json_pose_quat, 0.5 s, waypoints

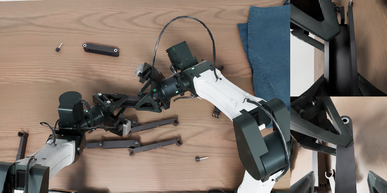R 301 46 116, -17 83 -53, 86 -14 -49, 57. L 303 96 105, 54 -75 -39, -51 9 -86, 33. Camera 30 19 907, 34 1 -94, -2 -100 -2
{"right": {"position": [0.301, 0.046, 0.116], "rotation": [0.454, -0.732, -0.476, -0.178], "gripper": 0.057}, "left": {"position": [0.303, 0.096, 0.105], "rotation": [0.069, -0.399, 0.734, -0.546], "gripper": 0.033}}

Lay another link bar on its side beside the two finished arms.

{"right": {"position": [0.303, 0.047, 0.113], "rotation": [0.450, -0.740, -0.469, -0.175], "gripper": 0.039}, "left": {"rotation": [0.068, -0.399, 0.733, -0.547], "gripper": 0.022}}
